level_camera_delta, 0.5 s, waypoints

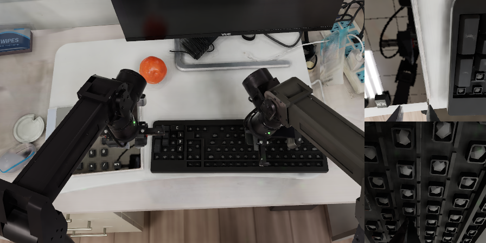R 97 843 311, -24 97 0, -2 0 -100, 0. L -184 802 291, 0 100 -5, 100 0 -1, 24. Camera 867, -7 91 40, 100 8 0

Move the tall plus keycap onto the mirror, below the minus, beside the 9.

R496508498498499501500 L554507509496501502499
